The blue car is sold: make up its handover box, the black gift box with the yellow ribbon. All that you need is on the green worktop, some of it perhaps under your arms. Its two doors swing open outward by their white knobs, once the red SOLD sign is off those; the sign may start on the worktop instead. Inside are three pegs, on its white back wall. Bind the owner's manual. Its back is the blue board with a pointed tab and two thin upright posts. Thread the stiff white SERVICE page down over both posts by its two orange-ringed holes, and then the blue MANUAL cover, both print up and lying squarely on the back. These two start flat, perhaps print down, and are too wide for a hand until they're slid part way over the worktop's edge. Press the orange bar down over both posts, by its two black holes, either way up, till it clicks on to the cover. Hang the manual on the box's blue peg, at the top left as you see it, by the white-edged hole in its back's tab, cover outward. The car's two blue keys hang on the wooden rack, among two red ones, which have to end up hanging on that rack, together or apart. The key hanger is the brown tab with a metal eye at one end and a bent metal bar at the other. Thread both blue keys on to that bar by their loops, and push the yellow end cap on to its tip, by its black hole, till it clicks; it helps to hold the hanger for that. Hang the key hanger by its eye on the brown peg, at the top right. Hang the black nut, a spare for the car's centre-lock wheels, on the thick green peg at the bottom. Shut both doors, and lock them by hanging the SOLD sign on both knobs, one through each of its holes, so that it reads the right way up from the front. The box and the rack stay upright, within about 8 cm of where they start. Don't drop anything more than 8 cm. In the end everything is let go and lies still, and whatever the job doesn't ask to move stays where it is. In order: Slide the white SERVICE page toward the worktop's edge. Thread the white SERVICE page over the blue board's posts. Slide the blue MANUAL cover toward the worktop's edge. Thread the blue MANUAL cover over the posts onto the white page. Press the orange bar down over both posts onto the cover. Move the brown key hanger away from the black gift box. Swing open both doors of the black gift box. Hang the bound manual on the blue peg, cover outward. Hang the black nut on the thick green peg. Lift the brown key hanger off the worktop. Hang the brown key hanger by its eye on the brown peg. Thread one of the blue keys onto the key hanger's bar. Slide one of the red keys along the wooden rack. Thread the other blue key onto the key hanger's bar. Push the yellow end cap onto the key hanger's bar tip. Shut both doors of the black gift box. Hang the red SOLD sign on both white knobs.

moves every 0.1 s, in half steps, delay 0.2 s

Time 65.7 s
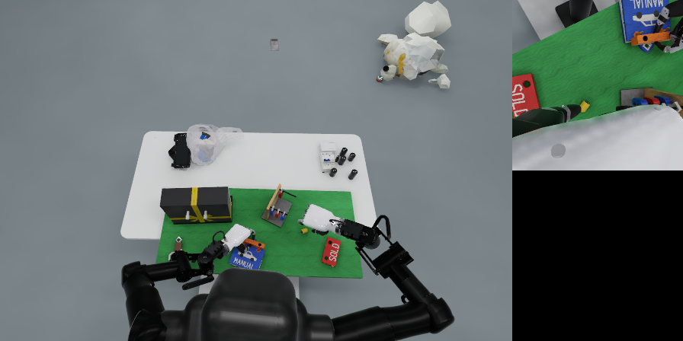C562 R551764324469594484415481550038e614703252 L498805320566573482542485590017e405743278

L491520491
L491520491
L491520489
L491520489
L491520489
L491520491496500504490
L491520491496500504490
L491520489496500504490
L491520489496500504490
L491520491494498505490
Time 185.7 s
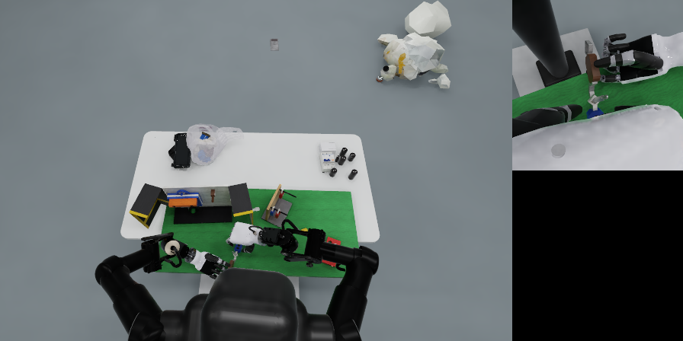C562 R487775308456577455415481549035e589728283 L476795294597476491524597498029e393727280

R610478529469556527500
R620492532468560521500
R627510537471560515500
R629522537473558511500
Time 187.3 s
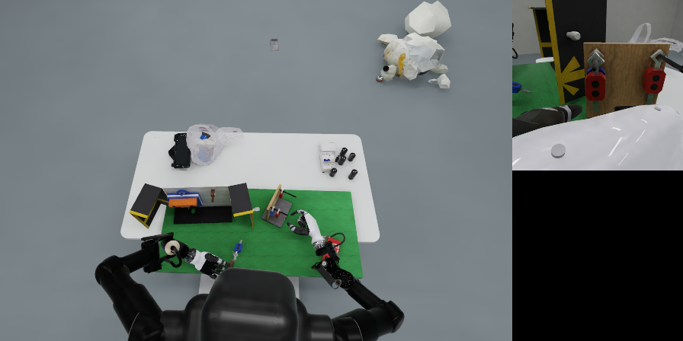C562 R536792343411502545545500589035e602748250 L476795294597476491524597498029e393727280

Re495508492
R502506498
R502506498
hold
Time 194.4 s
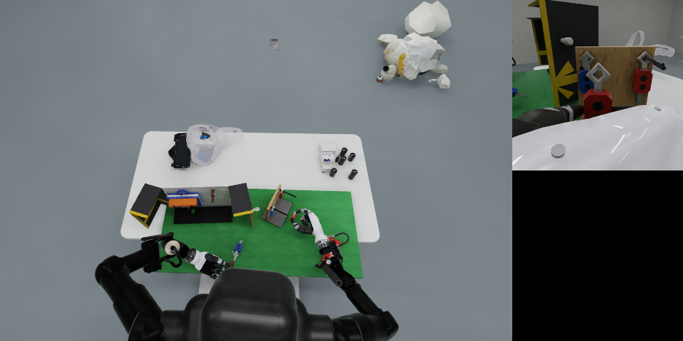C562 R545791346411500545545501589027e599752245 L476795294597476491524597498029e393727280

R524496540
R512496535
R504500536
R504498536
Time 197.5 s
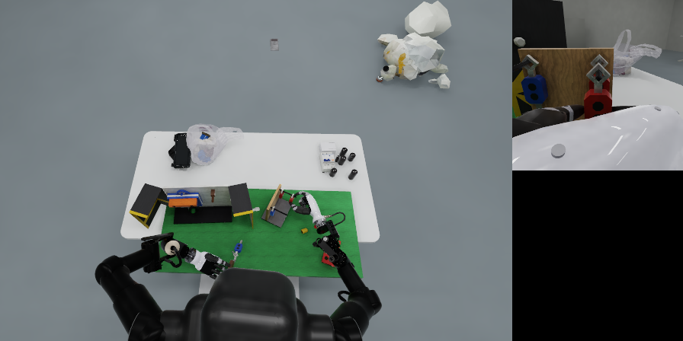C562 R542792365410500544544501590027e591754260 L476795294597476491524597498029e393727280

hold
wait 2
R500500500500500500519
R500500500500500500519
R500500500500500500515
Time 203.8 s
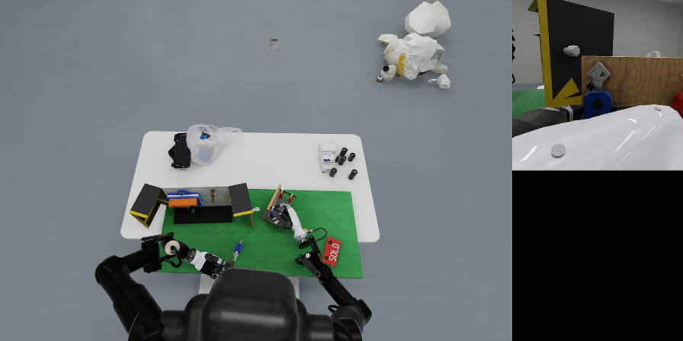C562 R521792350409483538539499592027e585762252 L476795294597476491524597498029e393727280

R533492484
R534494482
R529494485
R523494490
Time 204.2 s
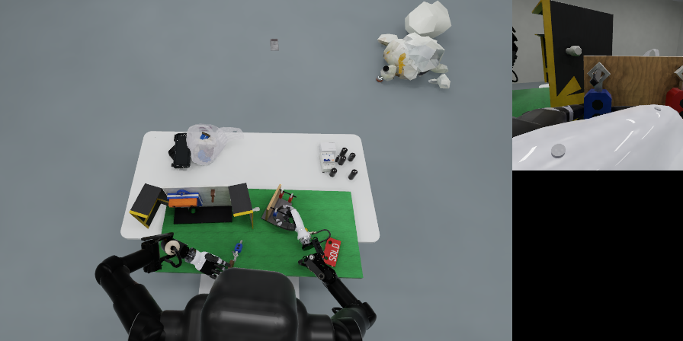C562 R526792347409484538539500592027e588761250 L476795294597476491524597498029e393727280

R514492495
R512494495
R513494493
R515494492
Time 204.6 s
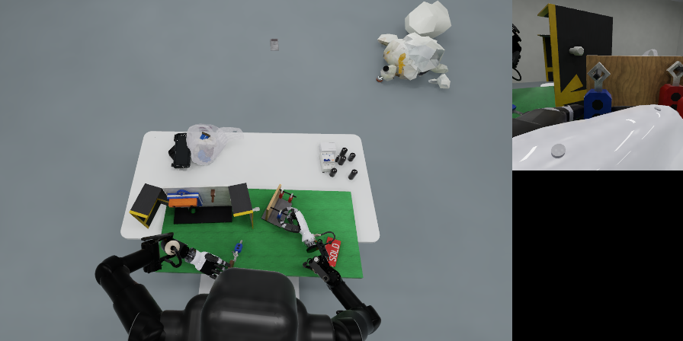C562 R529792346409484538539500592027e590760248 L476795294597476491524597498029e393727280

R513494493
R513494493
R512494495
R506494497
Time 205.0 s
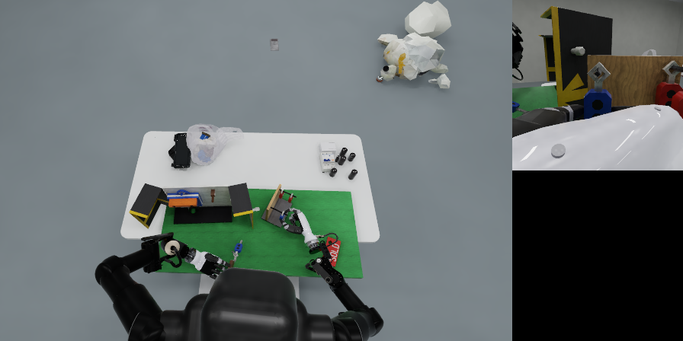C562 R532792344409484538539500592027e591759246 L476795294597476491524597498029e393727280

R502494500
R502494500
R502494500
R500494500
R498494500
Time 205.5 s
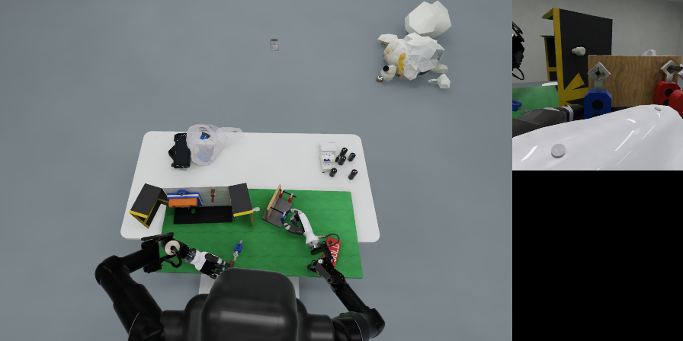C562 R533792344409484538539500592027e592758246 L476795294597476491524597498029e393727280

hold
hold
R504500500
R508498497
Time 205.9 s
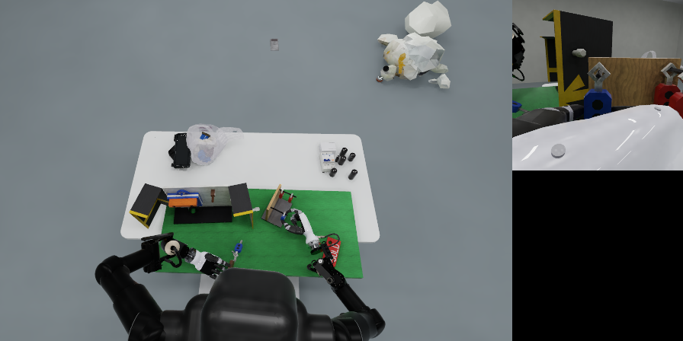C562 R532791344409484538539499592027e592758246 L476795294597476491524597498029e393727280

R513500493
R517500490
R517502490
R515500492
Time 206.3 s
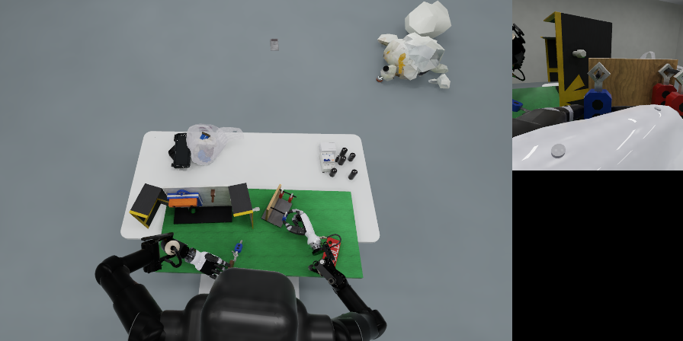C562 R535791343409483538539499592027e593758245 L476795294597476491524597498029e393727280

R511500493
R511500493
R511500493
R511500493
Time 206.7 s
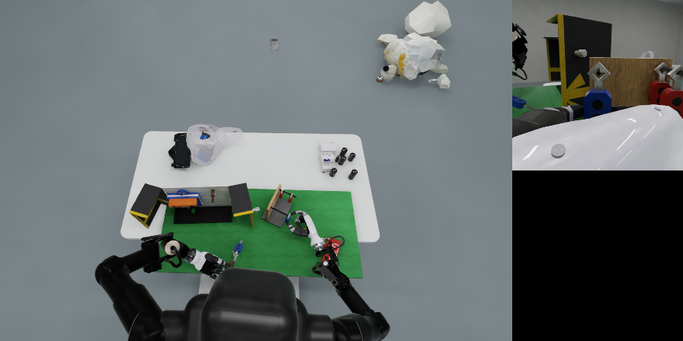C562 R538791342409484538539499592027e595757243 L476795294597476491524597498029e393727280

R506500495
hold
hold
hold
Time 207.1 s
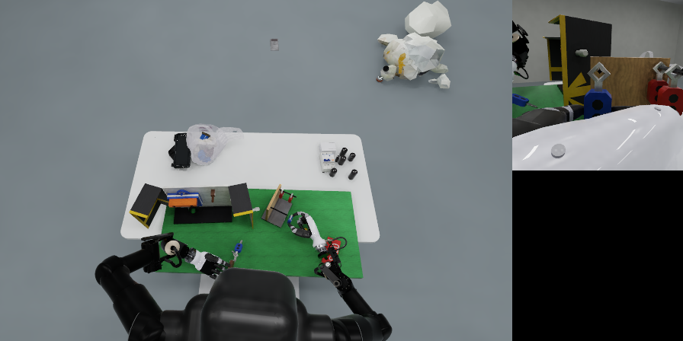C562 R539791341409484538539499592027e596756242 L476795294597476491524597498029e393727280

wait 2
R504500500
R510500497
R514500495
R514502495
R508480465497482488490
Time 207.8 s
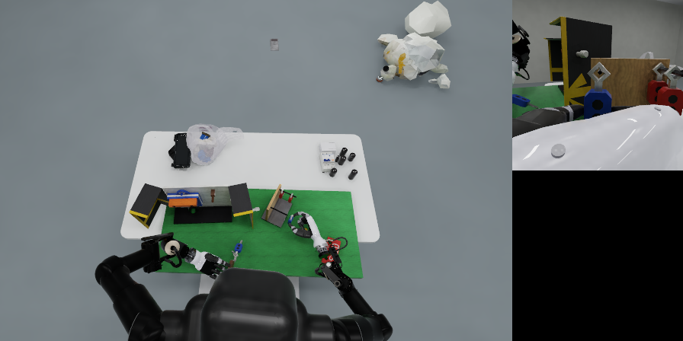C562 R541791340409483538539499592027e598754241 L476795294597476491524597498029e393727280

R507458435496462478490
R491448416495450470490
R472450410494446466490
R450452409496442466490
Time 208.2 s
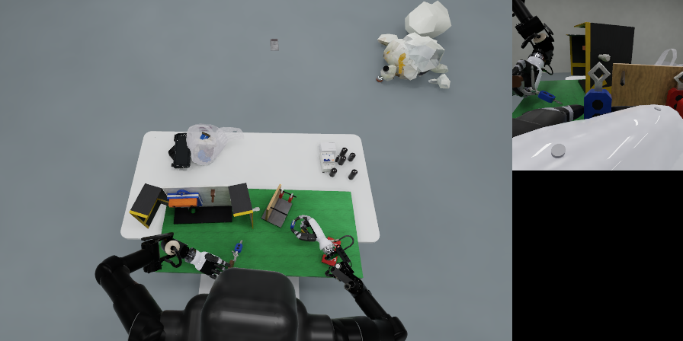C562 R541784329402496517517499598027e605744240 L476795294597476491524597498029e393727280

R443458414501442468490
R432464427509442469490
R425466441515444468490
R418468462523446469490
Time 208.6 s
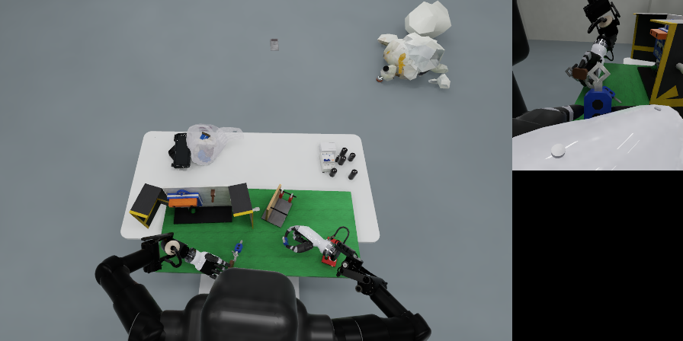C562 R528776311405519475475500597027e612731245 L476795294597476491524597498029e393727280

R409470475529448473490
R401474492534450476490
R396476501536450476490
R394484507537452474490
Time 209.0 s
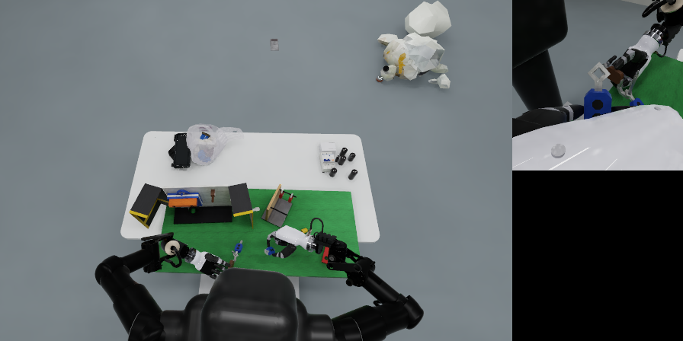C562 R511772304427545449440493580027e606733259 L476795294597476491524597498029e393727280

R398490509539454472490
R408500508539458470490
R416508509539460466490
R433518513538462462490
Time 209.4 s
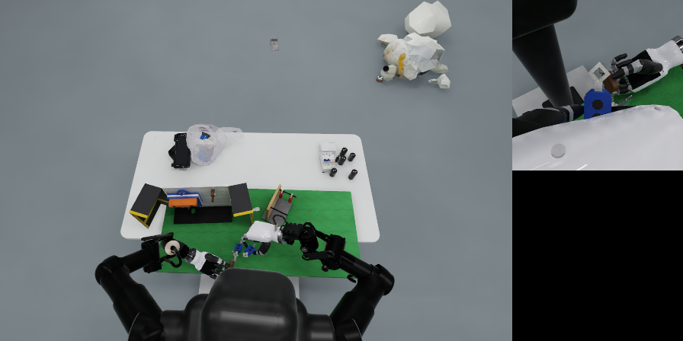C562 R492771305457572446416490554027e590734280 L476795294597476491524597498029e393727280

R444522518540466460490
R464526522538472460490e411430556
R477524527536476462490e418422545
R492520539534482464490
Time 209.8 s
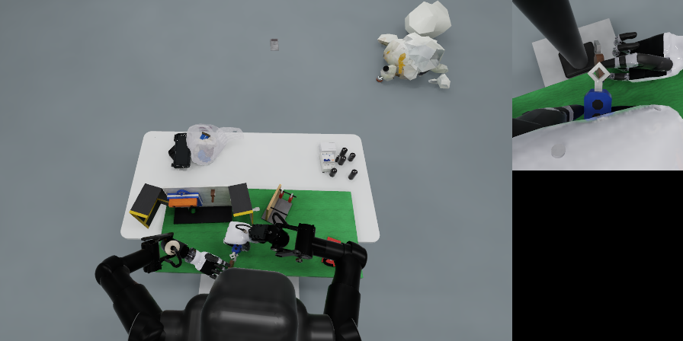C562 R481776308492592462405505531027e572726294 L476795294597476491524597498029e393727280

R498518540533484466490
R501510524518492480490
R497502506505498493490e482476504
Re494482503
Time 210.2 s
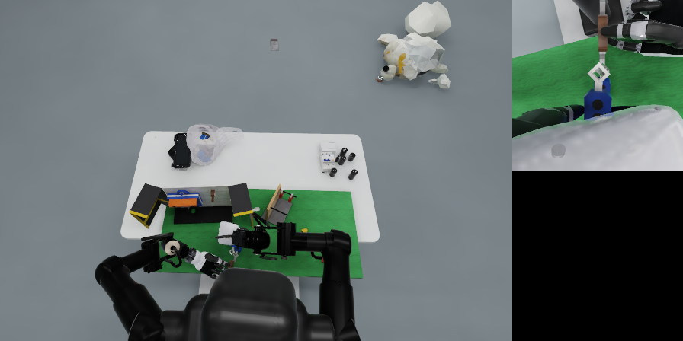C562 R481780314515597481405520524027e561716299 L476795294597476491524597498029e393727280

R499498506
R498500504
hold
hold
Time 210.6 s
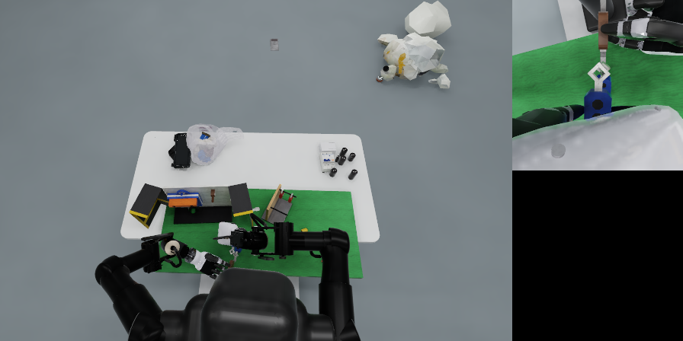C562 R481780315516597481405520524027e560714299 L476795294597476491524597498029e393727280

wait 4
R498506502498496500490
R494512505494490501490
R498516504496494500490
R502516502
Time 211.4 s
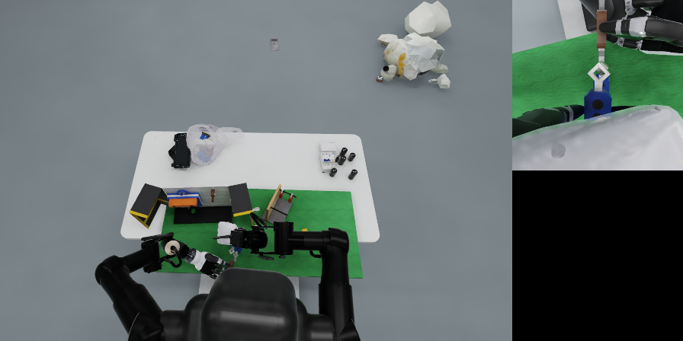C562 R480781315516597480404520520027e559714299 L476795294597476491524597498029e393727280

R502516498e496488500
R502516498e494484501
R504514504
R504516500
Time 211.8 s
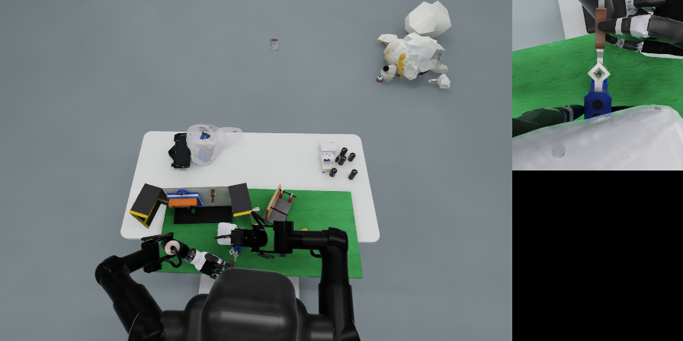C562 R480784315516597480404520520027e559713299 L476795294597476491524597498029e393727280

R502516500
R502518500
R504518498
R504518498
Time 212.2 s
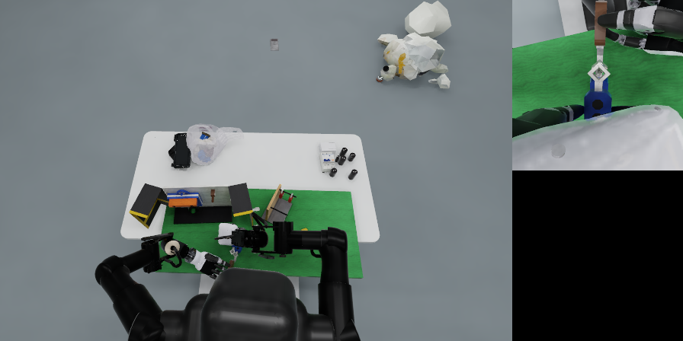C562 R481787316516597480404520520027e559713299 L476795294597476491524597498029e393727280

R502510498
R502510498
R502514498
R502512498
